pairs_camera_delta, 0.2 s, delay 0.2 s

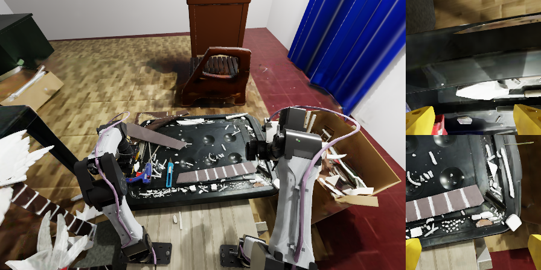R 221 63 594, 5 17 98, 100 1 -5, 94. L -339 141 818, 2 66 75, 4 -75 66, 66. Camera 754, -2 -64 -77

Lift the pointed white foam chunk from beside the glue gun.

R: position x=+0 y=+0 z=+0 | L: position x=+4 y=-7 z=+1 rotation rx=+1.0 ry=+0.2 rz=-0.5 grip=+1
